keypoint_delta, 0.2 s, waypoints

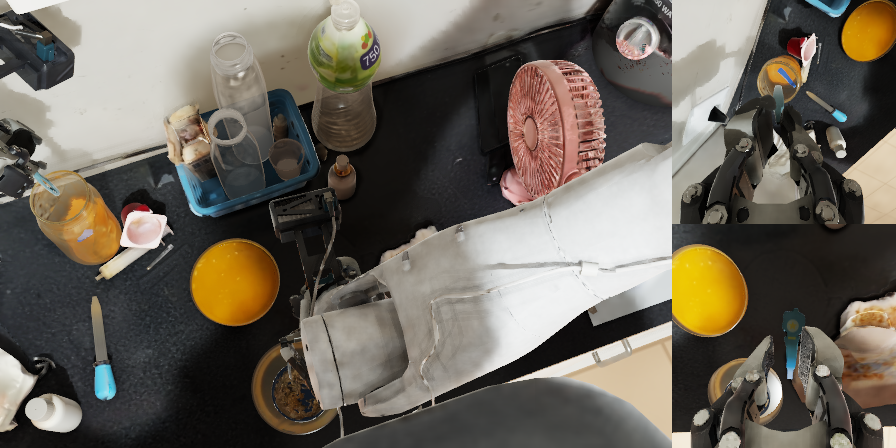R -9 815 216, -15 86 48, 96 2 27, 23. L -298 640 287, 12 95 28, 75 10 -65, 4. Camera 896, 0 94 33, 100 0 0

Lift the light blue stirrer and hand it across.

R492512492507510487517509486 L500500500497500503503500497
